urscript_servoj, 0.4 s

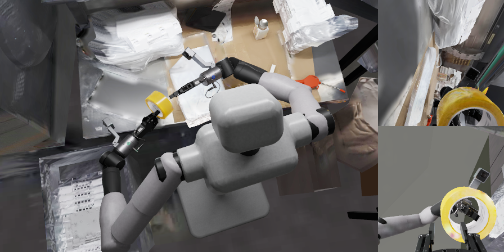R joints 33 21 -60 -69 83 48 60, 308 127 167, -30 93 22, 19 28 -94, 42. L joints 50 50 -14 -105 -121 51 -24, 270 215 99, 53 -84 -16, 26 -2 96, 17. Camera -113 200 1357, 23 -7 -97, -30 -95 0
servoj([0.5699, 0.3658, -1.0512, -1.1956, 1.4573, 0.8332, 1.0509]) # right
rq_move(101) # right
servoj([0.8746, 0.8656, -0.2452, -1.8361, -2.1059, 0.8869, -0.4192]) # left
rq_move(192) # left

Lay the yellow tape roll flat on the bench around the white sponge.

servoj([0.5693, 0.3643, -1.0491, -1.1996, 1.4601, 0.8337, 1.0510]) # right
rq_move(97) # right
servoj([0.8727, 0.8673, -0.2464, -1.8360, -2.1101, 0.8834, -0.4180]) # left
rq_move(255) # left
